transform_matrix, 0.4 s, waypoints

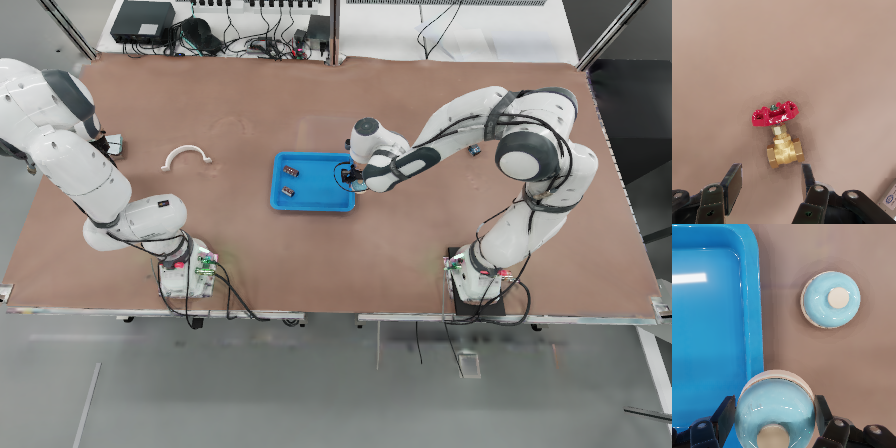R 276 -103 83, -1 -2 -100, 0 -100 2, 65. L 312 857 76, -27 11 -96, 64 76 -10, 49. Camera -313 -11 1170, 37 0 -93, 2 -100 1
right matrix: 1.000 0.000 -0.010 0.276 0.000 -1.000 -0.023 -0.103 -0.010 0.023 -1.000 0.083; gripper: 0.065
left matrix: -0.715 0.643 -0.275 0.312 0.641 0.760 0.108 0.857 0.278 -0.099 -0.955 0.076; gripper: 0.049

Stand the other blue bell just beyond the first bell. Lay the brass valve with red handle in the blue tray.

right matrix: 1.000 0.015 -0.005 0.274 0.015 -1.000 -0.004 -0.160 -0.005 0.004 -1.000 0.069; gripper: 0.025
left matrix: -0.811 0.513 -0.280 0.315 0.496 0.858 0.134 0.864 0.309 -0.030 -0.951 0.057; gripper: 0.078
